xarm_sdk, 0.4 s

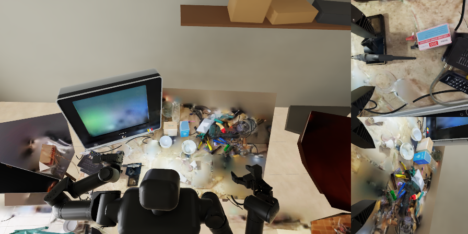R 257 -438 259, 75 32 -59, 38 -92 -1, 94. L 328 285 128, 24 -5 -97, 97 1 24, 91. Camera -131 -46 1346, 57 -1 -82, 1 -100 2
right.set_servo_cartesian([256.7, -438.1, 258.9, -179.1, -54.0, 21.8])
right.set_gripper_position(850)
left.set_servo_cartesian([327.8, 285.4, 128.3, 166.0, 3.1, 89.5])
left.set_gripper_position(819)

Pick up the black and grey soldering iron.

left.set_servo_cartesian([327.6, 286.9, 109.1, 166.4, 3.0, 89.6])
left.set_gripper_position(371)
